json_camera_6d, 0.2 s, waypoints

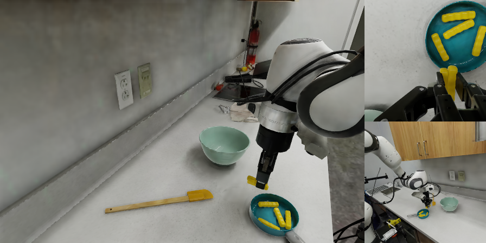R 204 154 577, -4 88 47, -47 40 -79, 21. Camera 482, 1 -88 -47
{"arm": {"position": [0.204, 0.154, 0.577], "rotation": [0.883, 0.251, -0.396, -0.467, 0.400, -0.789], "gripper": 0.021}}

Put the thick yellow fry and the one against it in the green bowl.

{"arm": {"position": [0.197, 0.112, 0.599], "rotation": [0.820, 0.278, -0.500, -0.572, 0.380, -0.727], "gripper": 0.000}}
